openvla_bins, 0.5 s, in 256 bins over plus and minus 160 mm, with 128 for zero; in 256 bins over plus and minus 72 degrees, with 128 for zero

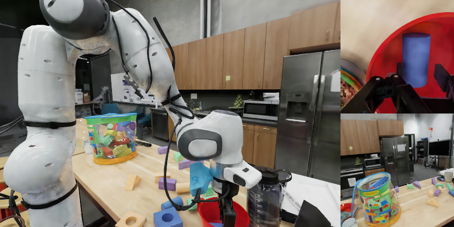R 164 333 495, 4 99 16, 13 -16 98, 50. Camera 452, -3 -99 -15

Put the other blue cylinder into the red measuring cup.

102 73 138 127 113 126 145
